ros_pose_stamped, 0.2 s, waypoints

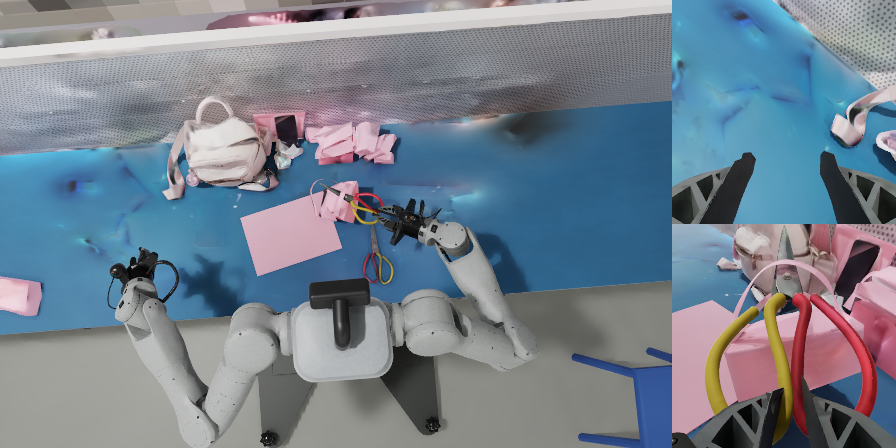R 341 -128 143, 47 80 -38, 86 -51 0, 15. L 252 566 217, 67 31 -67, 64 -70 31, 44. Camera -6 -7 1615, 21 0 -98, -8 -100 -2
right_pose: {position: {x: 0.3414, y: -0.1276, z: 0.1432}, orientation: {x: -0.722, y: -0.411, z: -0.482, w: 0.277}}
right_gripper: {position: 0.0150}
left_pose: {position: {x: 0.2516, y: 0.5663, z: 0.2166}, orientation: {x: -0.830, y: -0.385, z: -0.404, w: 0.001}}
left_gripper: {position: 0.0435}

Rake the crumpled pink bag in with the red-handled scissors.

right_pose: {position: {x: 0.3372, y: -0.0761, z: 0.1385}, orientation: {x: -0.686, y: -0.473, z: -0.456, w: 0.313}}
right_gripper: {position: 0.0000}
left_pose: {position: {x: 0.2414, y: 0.5544, z: 0.1765}, orientation: {x: -0.826, y: -0.415, z: -0.376, w: 0.064}}
left_gripper: {position: 0.0406}
